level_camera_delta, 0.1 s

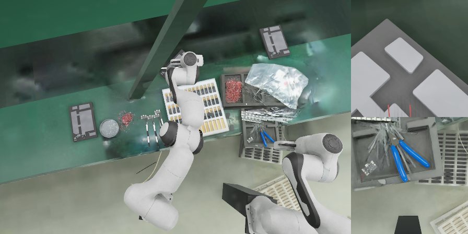R 552 1048 59, 1 100 -1, 99 -1 -12, 78. L 76 1318 622, -2 93 38, 100 0 6, 21. Camera 1365, 1 98 20, 100 -1 0

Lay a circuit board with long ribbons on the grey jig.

L506506499500501500494
